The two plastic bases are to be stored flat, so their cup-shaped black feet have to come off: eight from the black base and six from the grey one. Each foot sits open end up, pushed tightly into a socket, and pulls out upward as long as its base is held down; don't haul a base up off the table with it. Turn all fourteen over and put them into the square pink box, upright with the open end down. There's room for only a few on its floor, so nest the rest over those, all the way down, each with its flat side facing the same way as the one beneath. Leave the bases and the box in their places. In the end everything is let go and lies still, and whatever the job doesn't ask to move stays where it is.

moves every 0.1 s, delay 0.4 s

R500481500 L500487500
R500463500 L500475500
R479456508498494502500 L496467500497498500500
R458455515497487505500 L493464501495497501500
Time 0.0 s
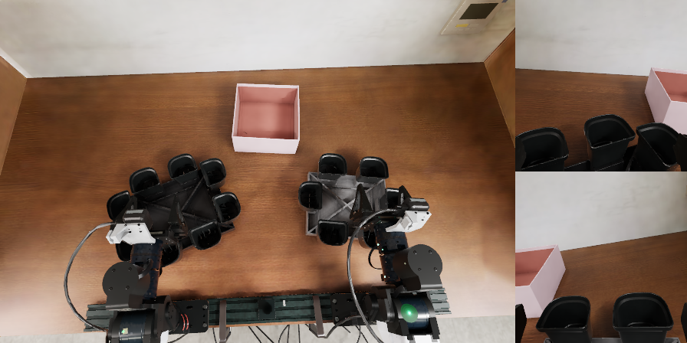C568 R565658303505510599599512494096 L441650299502508600600492498096

R438477517492483506490 L487478502488495501500
R433490516490485506490 L482491503483493501500
R430496511491486505488 L480498502480492501500
R430497507492488504492 L480498502480493502500
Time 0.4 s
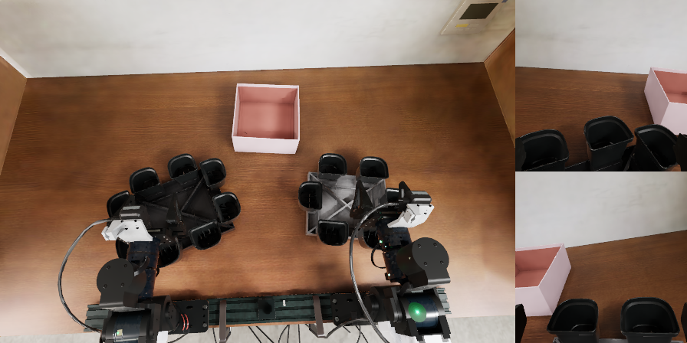C568 R560653304499516599599511499096 L441646299502512599600492499096

R429495502493489503490 L479497502481493502495
R427492500493490502493 L478497502481493502495
R426489498494490502490 L477498502481493501495
R424488497494490502493 L476498503481493501500
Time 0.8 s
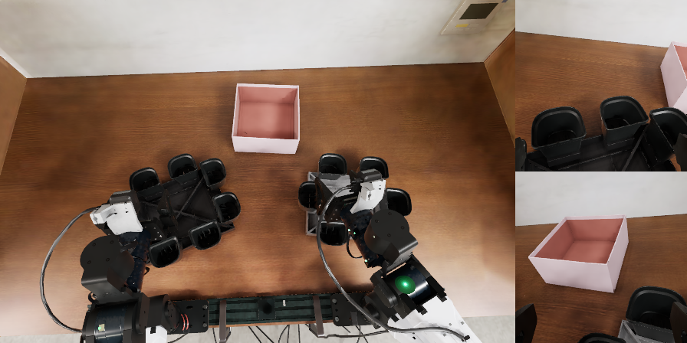C568 R535656306474532591596515522081 L436648299495536593599491508096

R422488496494489502490 L475498503480493500500
R420489495493489502492 L475499504480494500500
R419491496491488501489 L473500505480494499500
R417492496490488501493 L473502505480494498500
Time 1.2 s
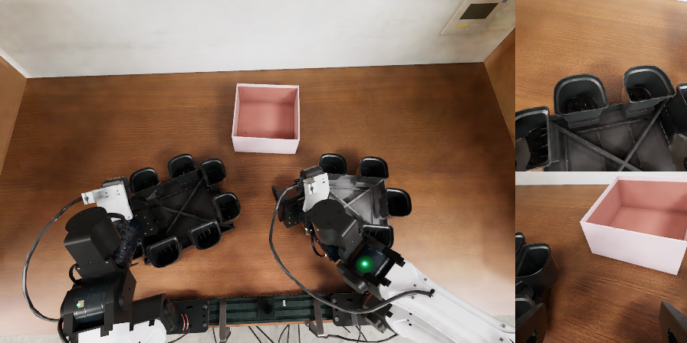C568 R510661303460546580592514537068 L430652298490561579598493518090

R414491499489487503490 L471504506480495497495
R412493499487486503493 L471507506481495497495
R412498500485485503493 L470507506482496496500
R411502499484484504500 L471510505481496495500
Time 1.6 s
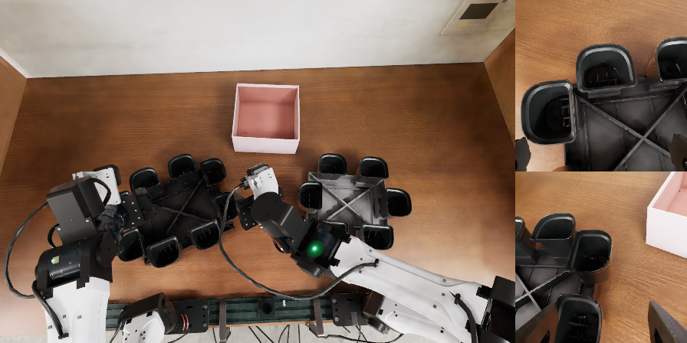C568 R486663300453556568586514548054 L423657298489581557596495526089

R418507496483484505500 L474511504484497495500
R424511492483485504500 L477513504486498495500
R446515491487489504500 L484514502492499498500
R463516492491492505500 L490516503
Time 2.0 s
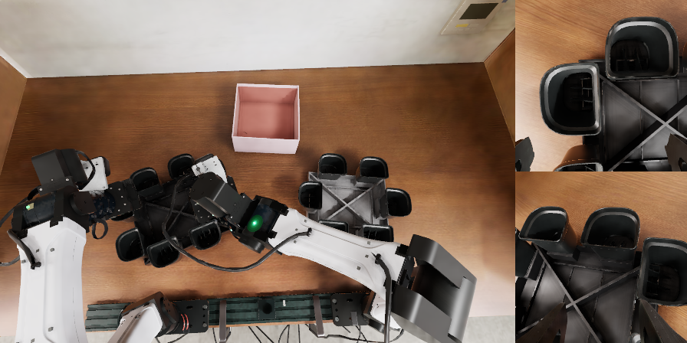C568 R460666301447567552580519557043 L415662298493594532594495534085

R480508493495495505500 L494509502
R484497497498497505500 L496507498
R487490499499498505500 L497505497
R488490499500499504500 L497505498
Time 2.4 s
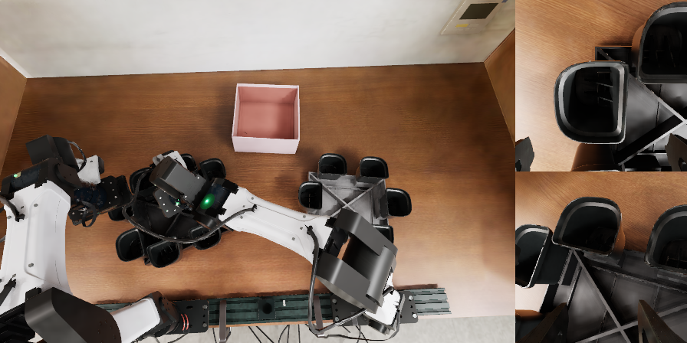C568 R442673300442575533573529562043 L410668298499599517592495538085

R489490500500499504500 L496504498
R489490501500499504500 L496504498
R490492500500499503500 L497503499
R494496499 L498503499
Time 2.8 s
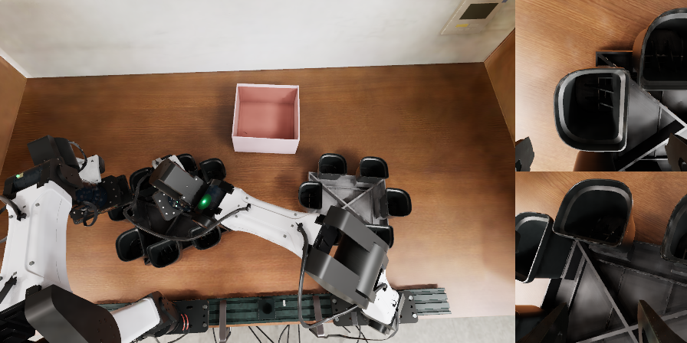C568 R440676299441575529571531563043 L410669299498598518592495538085

R497500499 L499502499
R498501499
hold
hold
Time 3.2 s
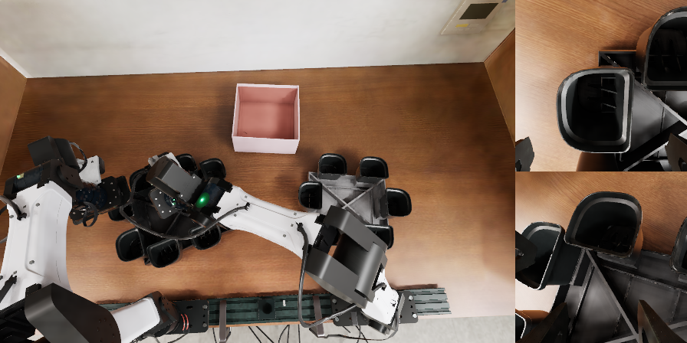C568 R438673299439573529570533563043 L409670299497599517593496537085

hold
hold
hold
hold
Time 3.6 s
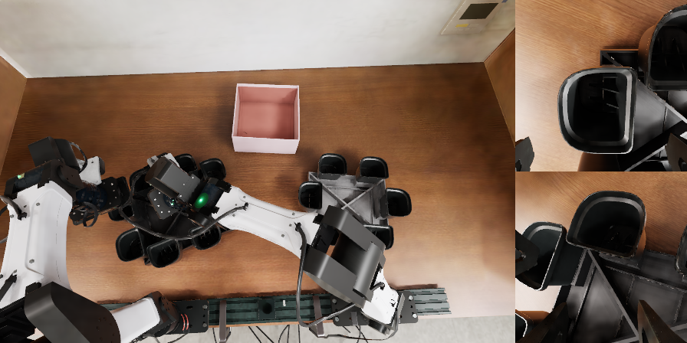C568 R437674299438573529570534563043 L409671298497599516593496537085

R503519497500500499500 L497504501
R505537495499501497500 L495508502500501500500
R509553493498501495500 L496518501
R513566492496501492500 L499525500
R514561493497501492500 L502528498
R514551495498501494500 L502526498
R513542496498501495500 L502519498
R513539496498501495500 L501513498
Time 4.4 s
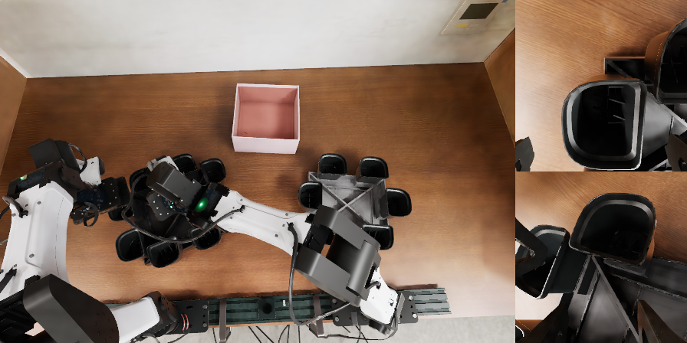C568 R435679299435570530568535564043 L407674300497598518593497537085

R514536496498501494500 L501506499
R514533496498501494500 L500502500
R516531495497501494500
R519530494497501493500
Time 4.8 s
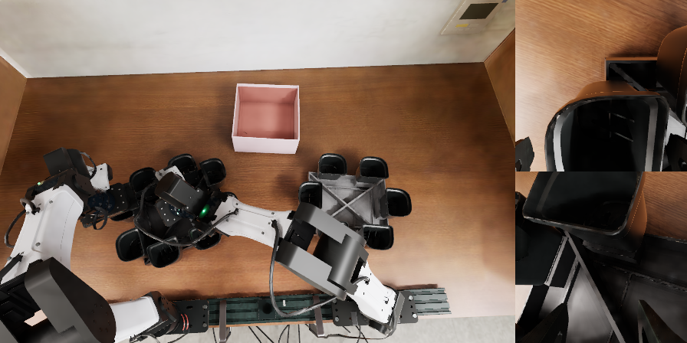C568 R435690298436571529568535564043 L408683299497599517593496537085

R521532493497501491500
R521533493497501491500
R533559487493502484500 L500500501501500500494
R547587481490502477500 L500500501501500500494
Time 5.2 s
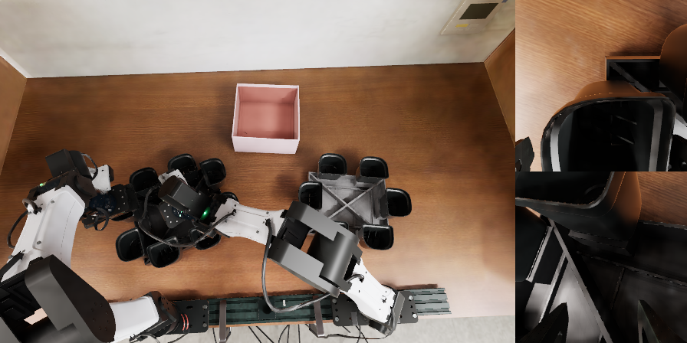C568 R436696298437572528569535564043 L408684299497599516593496537085

R546586481490501477500 L501500500501500500488
R545583481490501478500 L501500499500500499488
R546582480490501478500 L501500500500500500488
R547582480490501478500 L501499501500500500488
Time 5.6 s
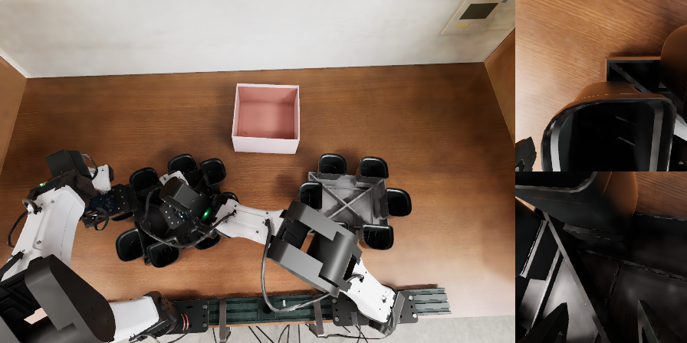C568 R436696298437573528569534564042 L408684299497599517593496537081

R547582480490501478500 L500499500500500500488
R547582480490501477500 L499499500500500501488
R547582480489501477500 L499499500500500501494
R547582480490501478500 L499499500500500501494
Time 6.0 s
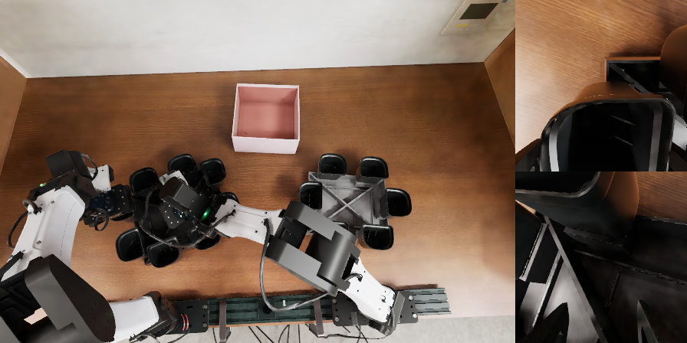C568 R436697298437572529569535564042 L408684299498599517593496537064

R547582480490501478500 L499499500500500501494
R548582479490501477500 L499499500500500501504
R548582479489501477500 L495485508504500503500
R548582479489501477500 L490470516509500506500
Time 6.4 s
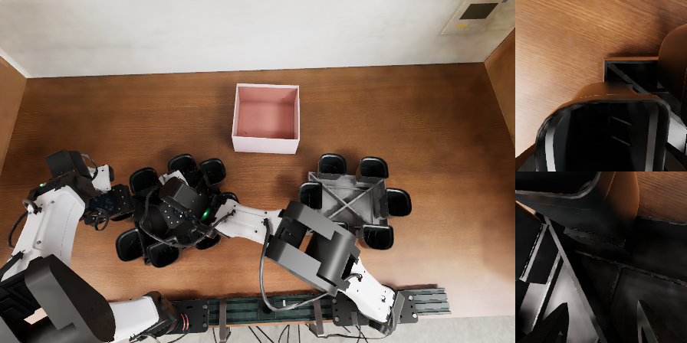C568 R435697298437572529569535564042 L408684299498599517593495536061

R548582479490501478500 L491462516509500506500
R547582479490501478500 L491453515510500506500
R548582479489501477500 L490442516510500506500
R548582479489501477500 L491436515511500506500
R548581480489501477500 L495432509506500504500
R548581480489501477500 L502437497499500500500
R518519494497501494500 L504438502502496494500
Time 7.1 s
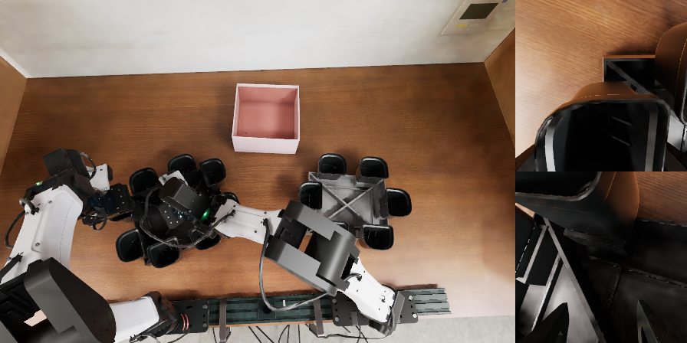C568 R435697298437572529569535564042 L408680299498599517593496537061

R487456509505501510500 L505440510507491489500
R492439507504501508500 L510450515513483479500
R496421505503501506500 L516460519516476469500
R507408510496506509500 L523464521518473462500
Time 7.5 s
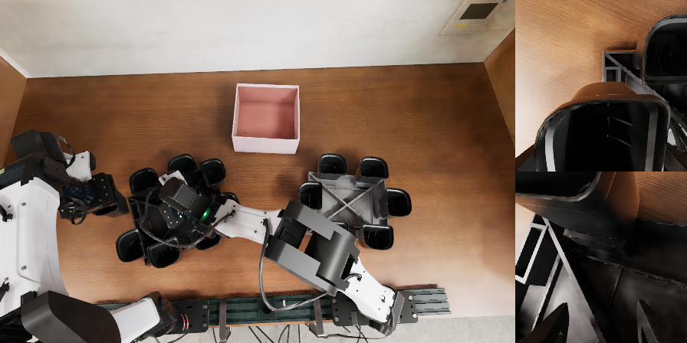C568 R435697298437572529569535564042 L408661298497599516593496537061

R512400518490511515500 L528462524519471459500
R526423521476519519500 L537462525520472457500
R539448524464525520500 L544462524520473455500
R550466530455527521500 L557467521517476452500
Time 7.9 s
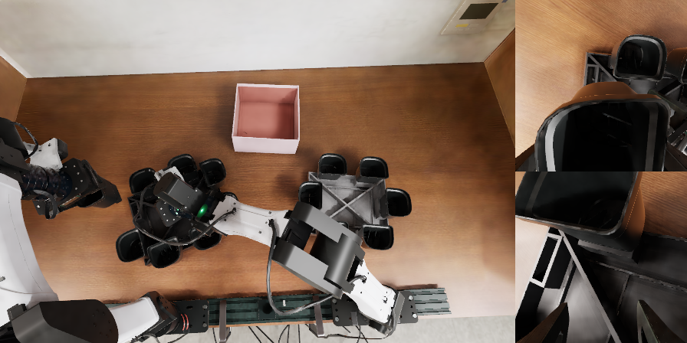C568 R435688298437572528569535563042 L409646300511596526583477550061

R556476530450525521500 L566471518515478449500
R561481533451522521506 L574480513509483449500
R563480534454518521506 L580487508503488448500
R565480531459514521505 L580494507498494454500
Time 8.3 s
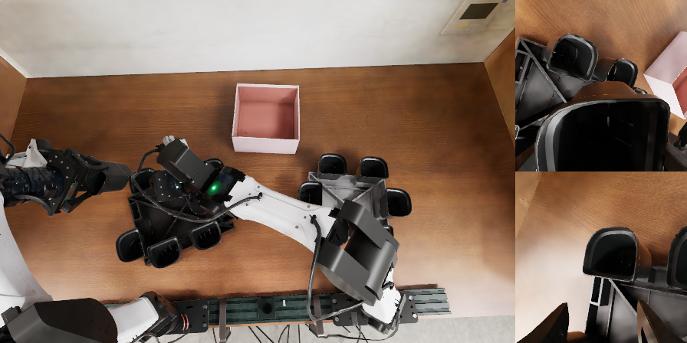C568 R439663305429565527569560540042 L418639306535581547551442563061

R566480528462511521500 L575499506494497459500
R567479522465509521500 L570501507492499466500
R568477518467507521500 L566503507490499472500
R558477505468505521500 L560505510489498477500
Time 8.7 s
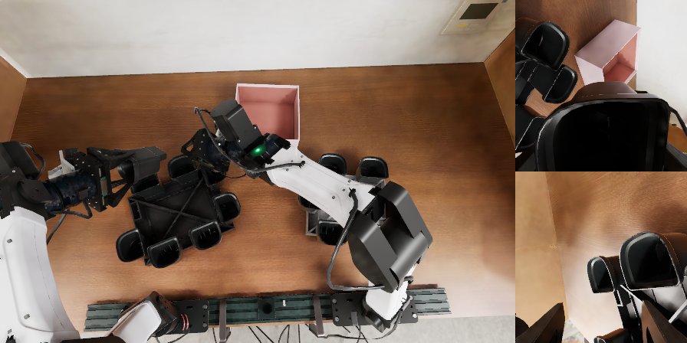C568 R456656321421559519558581489048 L437638311553556564512421560061

R548477495469504521500 L554510513487497481500
R518484480476501514500 L541513515487496486500
R492490469482499508500 L532515516488495490500
R487492472489498504500 L518513510490496494500
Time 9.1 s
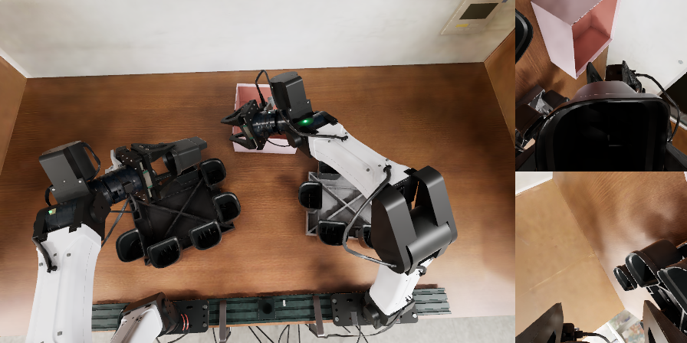C568 R477649336413546514536581453049 L458639317566539564493418557061

R493494479493499502500 L510508503492497496500
R503494488496500501500 L505503500495499497500
R507495491 L506501499497500498500
R507495491 L507500498498501498500
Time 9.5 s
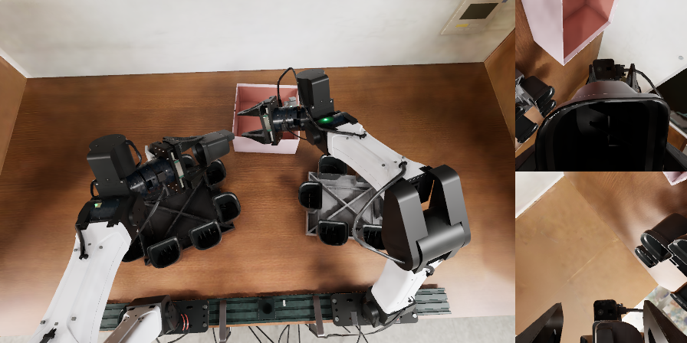C568 R482645336407536509522573436049 L472642322569535563483423562061

R507495491 L507500498498502498500
R506495493 L505500498
R504497496 L503499499
R502501498 L503499498
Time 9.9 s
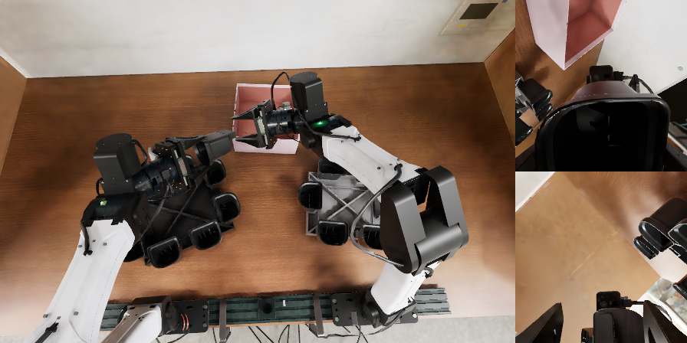C568 R480644334407535506522571433049 L472644323568537564480426564061

R501502499 L503498499
R501502500 L502498499
L501499499
hold
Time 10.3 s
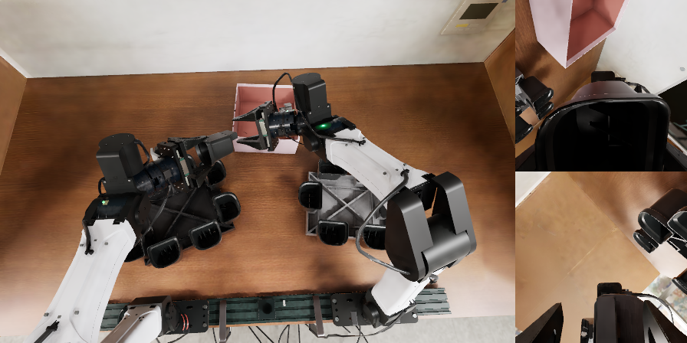C568 R481642331406534506522571433049 L473644323568537563480427565061

hold
hold
hold
R494499496501499501500
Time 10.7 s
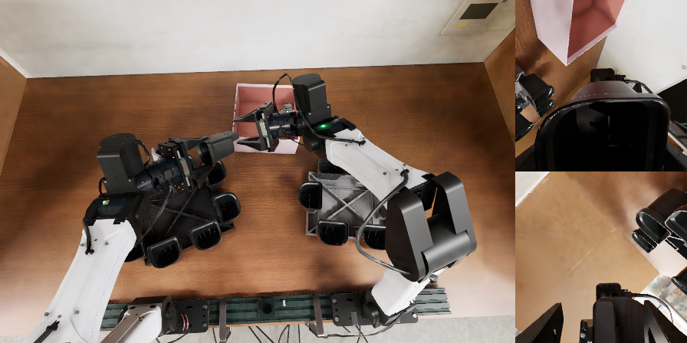C568 R481643331406535506522571433049 L473644322569537562480427566061

R487497491502497502500
R486497490502498502483
R485496489501498501483
R489497492500499501492
R492496496
R495497498
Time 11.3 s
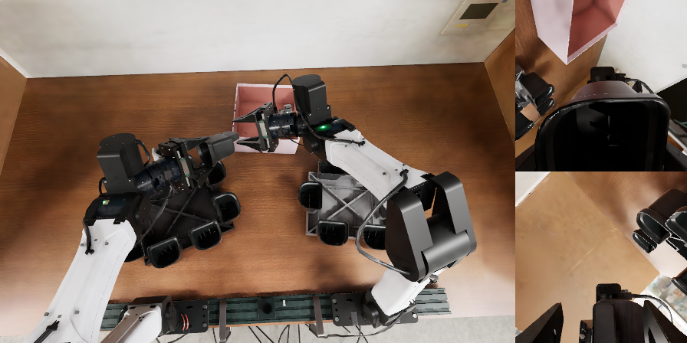C568 R481643331406534506522571433045 L474644322570537562480427566061

R495498498
R495498498
R495498498
R496498499
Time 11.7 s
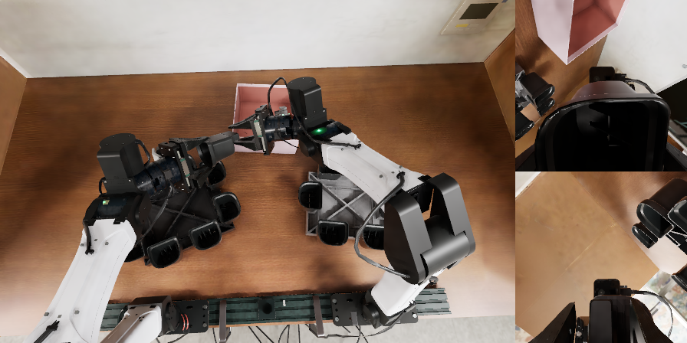C568 R479642329406533504522571434033 L474644322570537562480427566061

R498499500
hold
hold
hold
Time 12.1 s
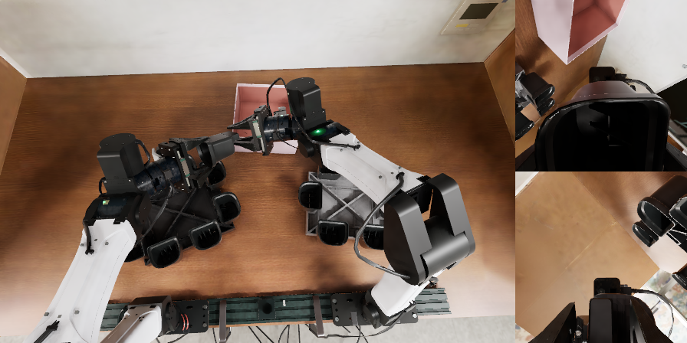C568 R478642328406533504522572434033 L474644322570537562480427566061

hold
hold
R500500500500499500468
R500500500500500500468
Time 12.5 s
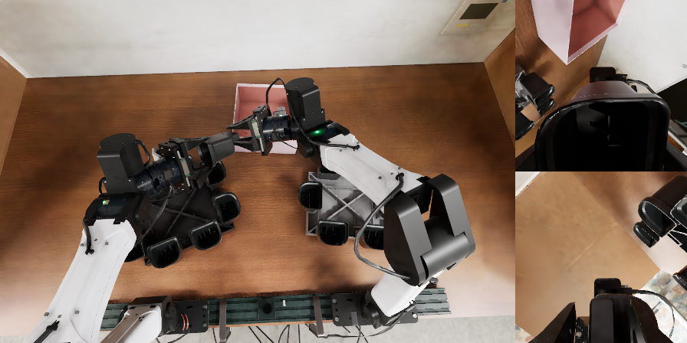C568 R478642328406533505522572434033 L474644322570537562480427566061

R500499500500500500489
R500499500500500500489
R500499500500500500489
L501499500501500500514
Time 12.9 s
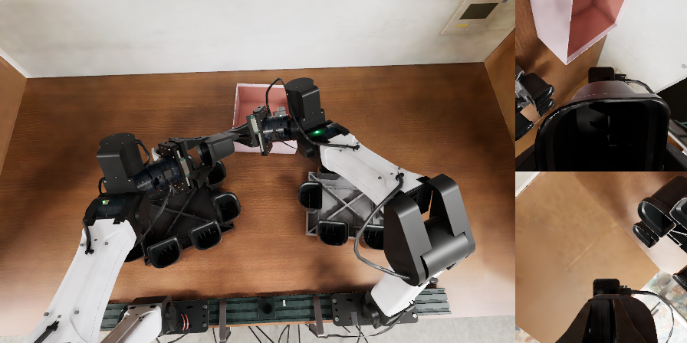C568 R477642328406533505522572434012 L473644322569537562480427566061

L501499500501500500514
L500500500501500500509
hold
hold
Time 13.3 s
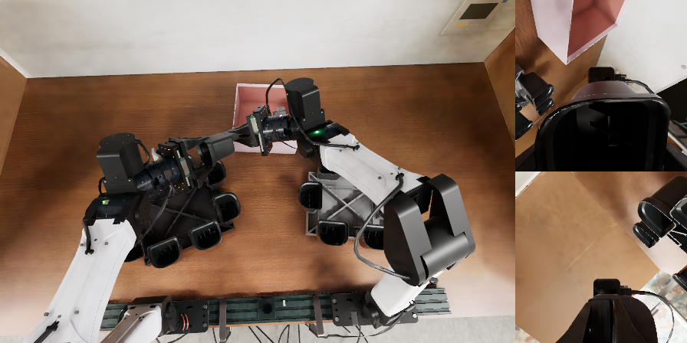C568 R477642328406533505522572434012 L473644322569537562480428566063

hold
R508503515503501498490 L486490492502498503521
R517506530506503497490 L471480484504497507521
R516498542520507490490 L455489474502495519508
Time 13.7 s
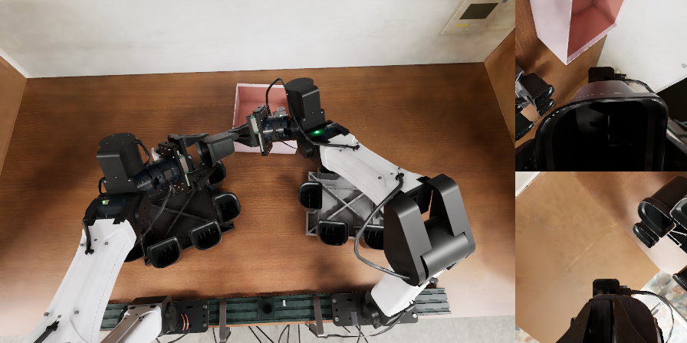C568 R477642328406533505522572434012 L473644322569537562480427565074

R514494549532510483490 L447498470501495530500
R513495548539511475490 L446513463498500538500
R516492548543511471490 L444521460496505543500
R520490548543510466490 L444525461494514545494
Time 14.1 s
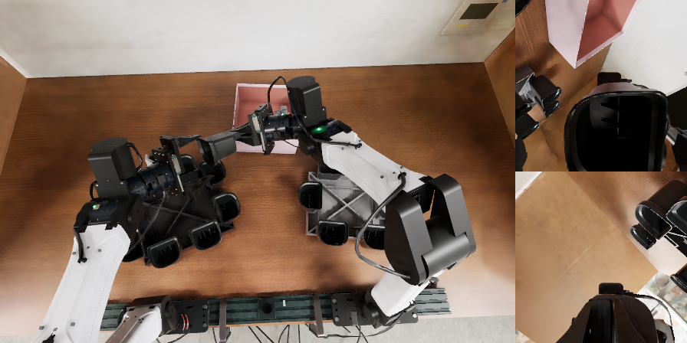C568 R480642331407535506523572434012 L468644318566543562481430569094

R525487547542509463490 L443528463491521545494
R530492550539507459490 L443528465488531544495
R533501552536506455490 L442528465485537542500
R534505555533504451490 L441524464483545537500
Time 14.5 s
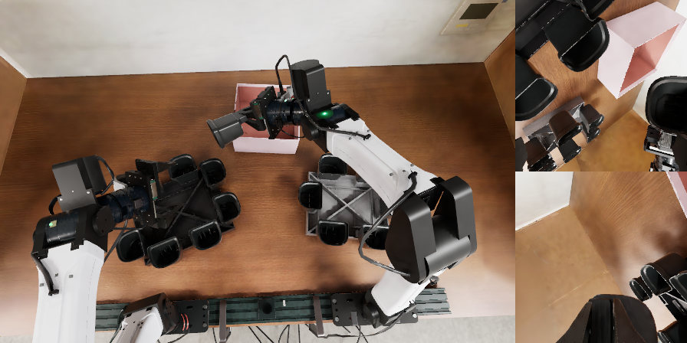C568 R483643342419551529536582455012 L453650302549568554501437578092

R534514557528504448490 L441521463480550533500
R534525560523502445490 L446519461478552526500
R534529563520502444490 L450518460476553520500
R533531558516501445490 L463522468481541513500
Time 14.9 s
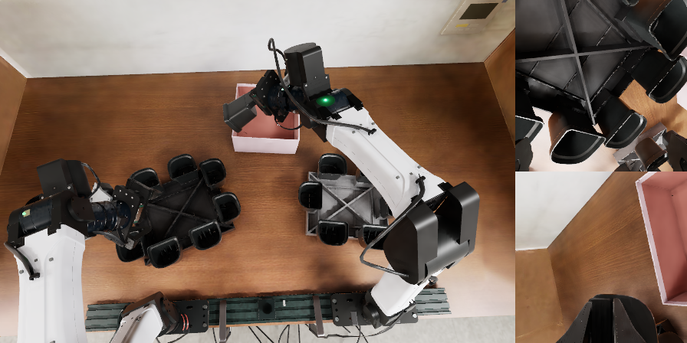C568 R491642354444563554565574480012 L437660290531590530543458580087

R533531550513501447490 L474526477486529508500
R526532533508501460490 L485519483491516505500
R520533520505501472490 L492513485493509503500
R512524512503500483490 L494506489496504502500
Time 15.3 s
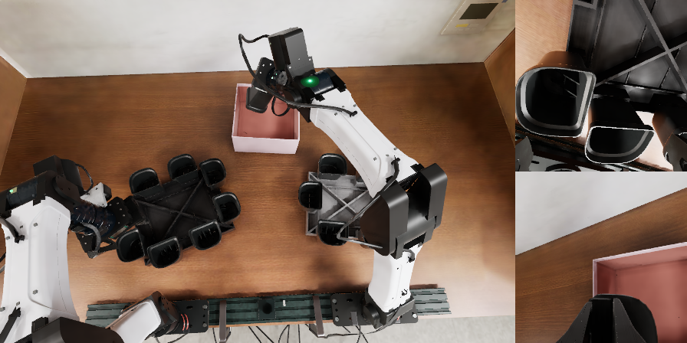C568 R502649371479569570593537492012 L423667279518598498583486555087

R507523506500500489490 L495504491496502502500
R505526502497500492490 L496504492496500502500
R503525502497501494490 L497504492497500501500
R502525502497501495490 L498503494
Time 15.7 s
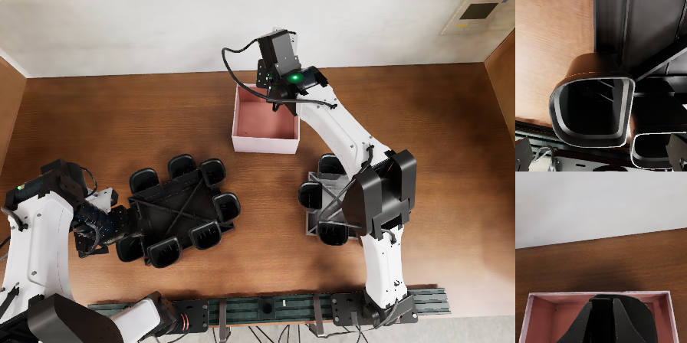C568 R510656381503564576600504493012 L419672276512599488592493538087

R502524502497501495490 L498502496
R501524502496500496490 L499501498
R501520501497500497490
R501510500
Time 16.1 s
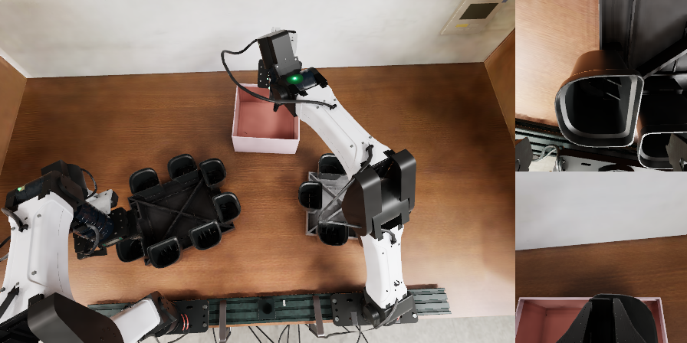C568 R512656382505563577600499494012 L419672274511598486593495537087

R501501500
R500496501
R500497501
R500497501
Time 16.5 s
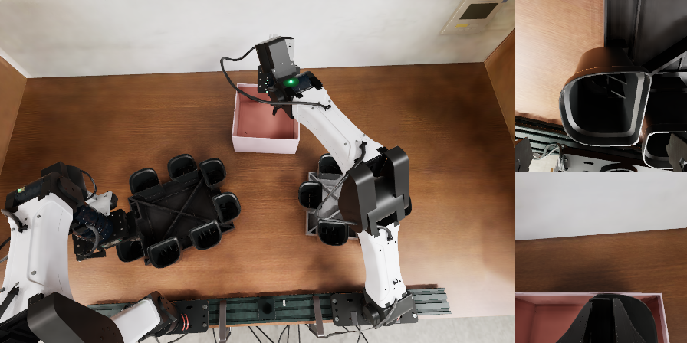C568 R512662382508565575600495494012 L418673274510598485593496537087

R500497501
R500497501
R500497501
R500497501
R500497501
R500497501
R500497501
R500497501
R499497501
R500497501
R500497501
R500497501
R504480496505500502490 L501507499
R509463491510499503490 L502514498
R510470489508499502490 L503522497
R509477490504499500490 L502525497
R506501494 L502521497
R505526495498500498490 L502516497
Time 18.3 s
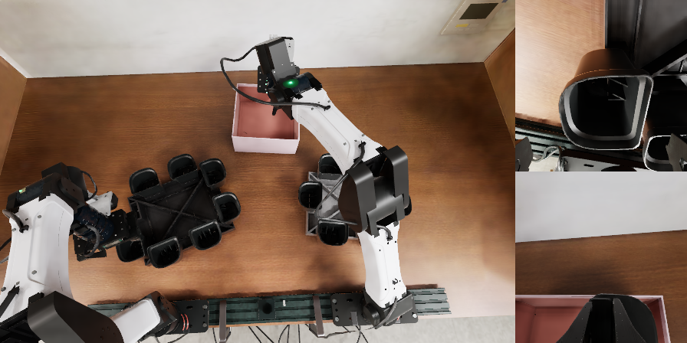C568 R512662383507563577600496493012 L418674274510598486593496537087

R505546494496500497490 L501508499
R505557495495500497490 L500503499
R505562494494500497490
R506565493493500496490
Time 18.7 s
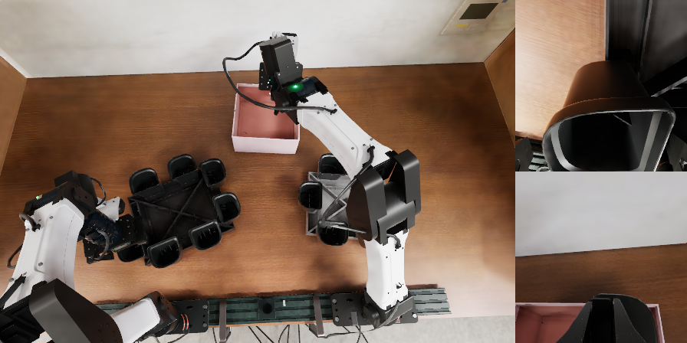C568 R513658382506558581600498494012 L419682273511598486593496538087

R505568490490499496490
R505576488488499495490
R505578485486498495490
R504581483484498495490
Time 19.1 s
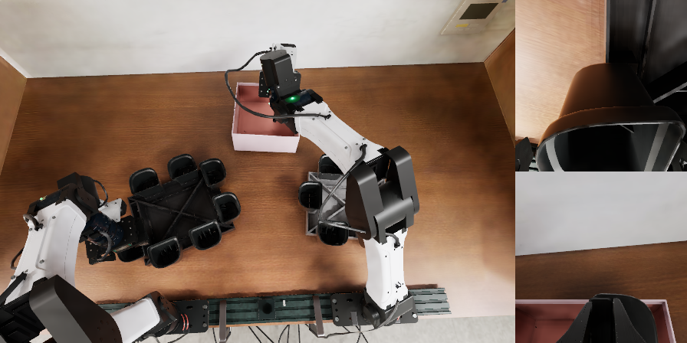C568 R512664384506554584600500493012 L419684272511598485593495538087

R504581481483497494490
R503580480483497495490
R503580480482497494490
R504578480481497494490
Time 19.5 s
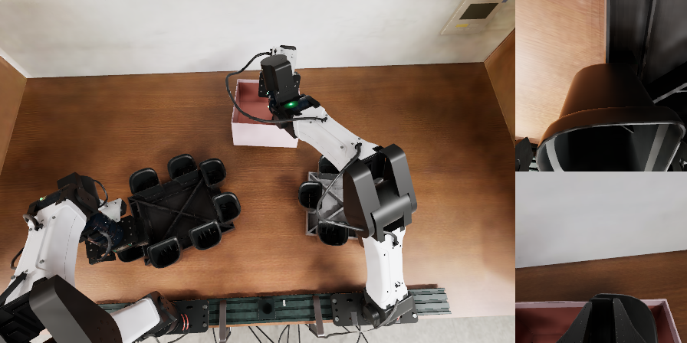C568 R512665386507549587600501491012 L419684272511598485593495538087

R504556485487498496490
R503524491494499500490
R502510493497499501490
R501508494
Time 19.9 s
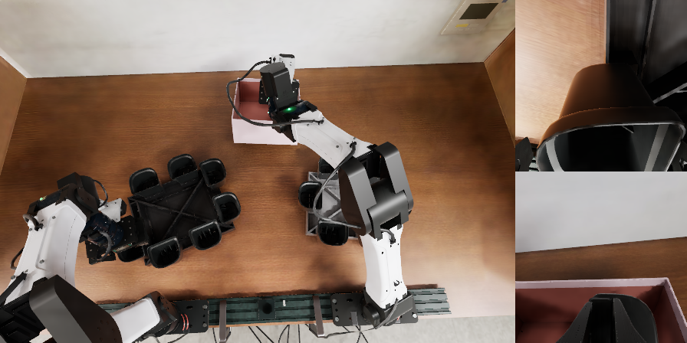C568 R513676384508555583600498493012 L419684272511598485593495538087

R501504497
hold
R501500498
R501500498
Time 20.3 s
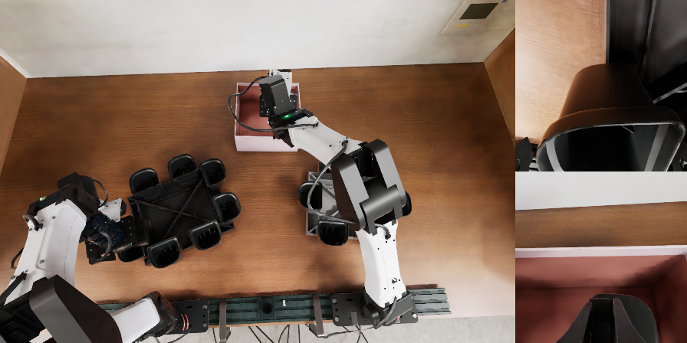C568 R513685381507561579600495495012 L419684272511598485593495538087

hold
hold
hold
hold
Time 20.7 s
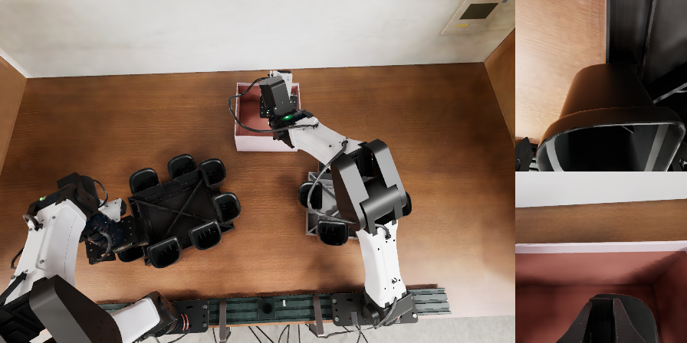C568 R514686380507561579600495495012 L419684272511598485593495538087

hold
R500481508503500501490
R501461517507501503490
R502471515505500502490
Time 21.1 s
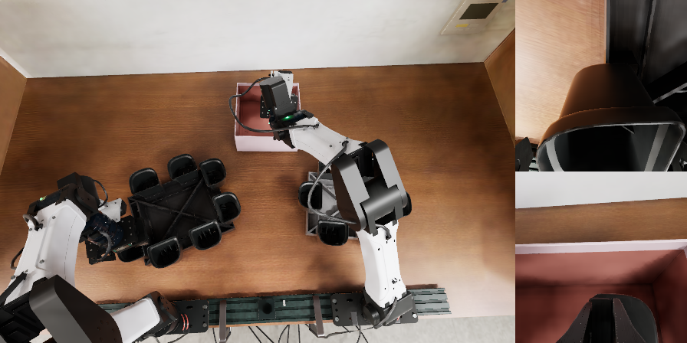C568 R514686380507561579600496494012 L419684272511598485593495538087

R503482514505500501490
R502494508503500500490
R500504503501500499490
R499504503
R500503503
R499501504
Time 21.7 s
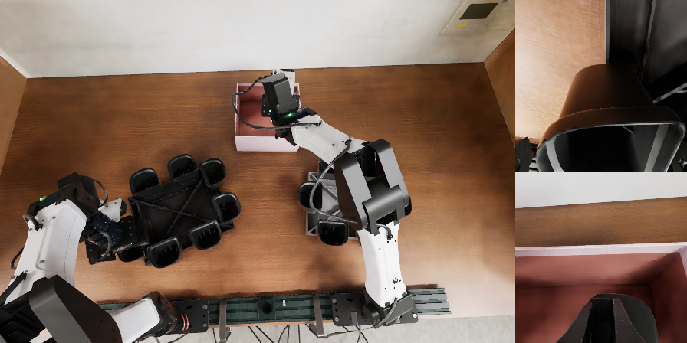C568 R515685381506563578600497495012 L419684273511598485593495538087

R499500505
R499501504
R500501505
R500501504
